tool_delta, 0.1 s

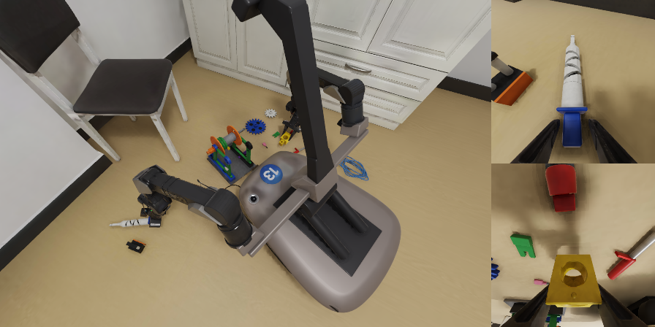R 258 999 825, -38 82 -42, 75 1 -66, 44. L -458 1031 316, -48 88 -5, -11 -1 99, 40. Camera 1061, 0 85 53, 100 0 0

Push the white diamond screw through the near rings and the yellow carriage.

R500500500500500500456 L496499507500499501501
